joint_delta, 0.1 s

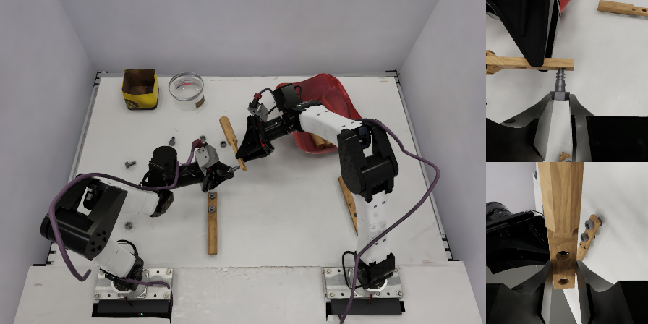R joints 23 124 88 -29 -62 29, 328 16 132, -19 89 -41, 12 -40 -91, 26. L joints -23 90 24 52 46 15, 284 57 122, 35 -92 -18, -93 -35 0, 20. Camera -164 18 978, 49 0 -87, -1 -100 0

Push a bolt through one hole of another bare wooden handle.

R501500504493499496474 L494512506510495496480
